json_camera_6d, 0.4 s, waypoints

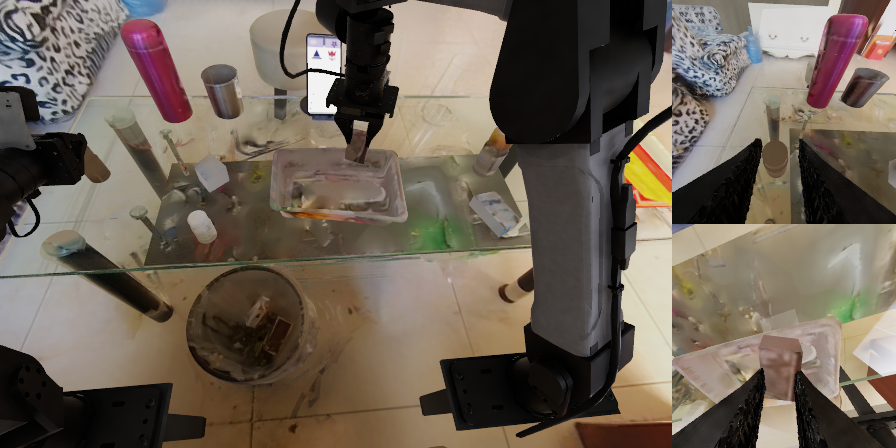R 40 -144 540, -2 59 81, 97 20 -13, 29. L -429 -131 496, -9 -58 81, 100 -5 7, 40. Camera 458, 4 -55 -84
{"right": {"position": [0.040, -0.144, 0.540], "rotation": [0.240, -0.782, 0.575, 0.971, 0.204, -0.126], "gripper": 0.029}, "left": {"position": [-0.429, -0.131, 0.496], "rotation": [0.003, -0.812, -0.584, 0.996, -0.050, 0.074], "gripper": 0.040}}

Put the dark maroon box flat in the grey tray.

{"right": {"position": [-0.053, -0.090, 0.509], "rotation": [-0.017, -0.832, 0.555, 0.999, 0.009, 0.043], "gripper": 0.019}, "left": {"position": [-0.396, -0.144, 0.483], "rotation": [0.115, -0.931, -0.346, 0.993, 0.095, 0.074], "gripper": 0.041}}
